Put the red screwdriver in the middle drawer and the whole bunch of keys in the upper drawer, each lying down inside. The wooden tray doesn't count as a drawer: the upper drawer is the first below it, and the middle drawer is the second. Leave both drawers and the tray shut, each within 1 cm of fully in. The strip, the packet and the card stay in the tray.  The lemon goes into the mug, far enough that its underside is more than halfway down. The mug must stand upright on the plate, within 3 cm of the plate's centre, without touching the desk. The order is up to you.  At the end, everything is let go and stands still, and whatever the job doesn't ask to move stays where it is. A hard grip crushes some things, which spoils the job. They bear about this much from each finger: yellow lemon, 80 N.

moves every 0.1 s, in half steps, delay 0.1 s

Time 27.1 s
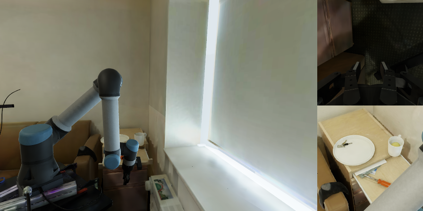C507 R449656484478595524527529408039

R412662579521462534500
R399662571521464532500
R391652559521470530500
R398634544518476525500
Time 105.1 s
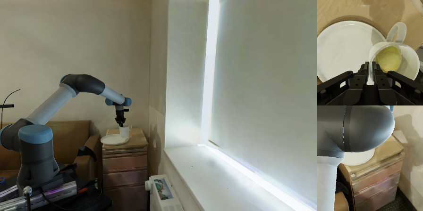C507 R405599610508600496585491448007

R446516509
R496512497
R498512498
R498510498
R498510498
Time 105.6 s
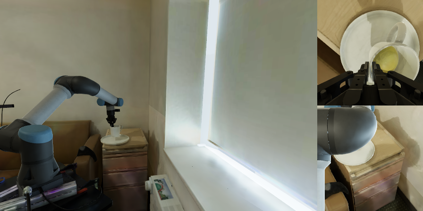C507 R390601614508600496585491448007

R498508498
R498506498
R498504500
hold
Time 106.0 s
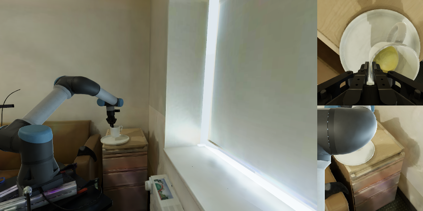C507 R390602613508600496585491448007

hold
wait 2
R500512500
R500524498
R500534498
